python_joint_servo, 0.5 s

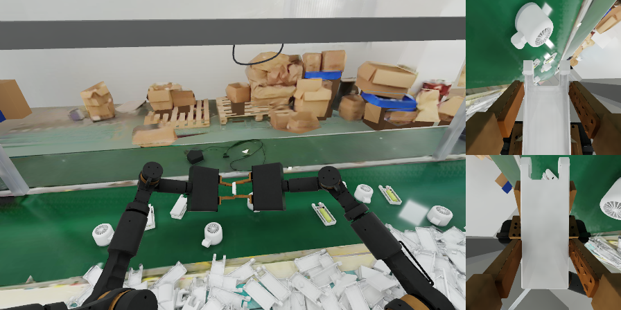R joints 145 -101 65 59 67 -60 -93, 604 -5 170, 25 92 -31, -76 -1 -65, 36. L joints -126 -123 83 -72 -28 76 -72, 635 19 132, 32 -87 -39, 76 -1 65, 36. Base. Camera 54 1 654, 84 1 -54, 1 -100 -1
right.servo_j([2.526, -1.771, 1.137, 1.021, 1.162, -1.047, -1.616])
right.gripper.move(0.036)
left.servo_j([-2.207, -2.140, 1.442, -1.265, -0.492, 1.330, -1.254])
left.gripper.move(0.036)
base.move(0.000, 0.000, 0.000)

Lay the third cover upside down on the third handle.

right.servo_j([2.526, -1.772, 1.137, 1.021, 1.161, -1.047, -1.616])
right.gripper.move(0.027)
left.servo_j([-2.207, -2.140, 1.441, -1.265, -0.493, 1.329, -1.253])
left.gripper.move(0.072)
base.move(0.000, 0.000, -0.001)
